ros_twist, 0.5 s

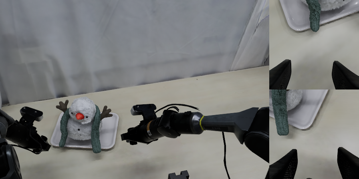R 324 -18 149, 50 33 -80, 20 -94 -26, 54. L 367 313 139, 32 -27 -91, -61 -79 2, 55. Camera -255 104 896, 73 -15 -66, -20 -98 0

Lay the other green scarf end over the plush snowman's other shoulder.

finished: true
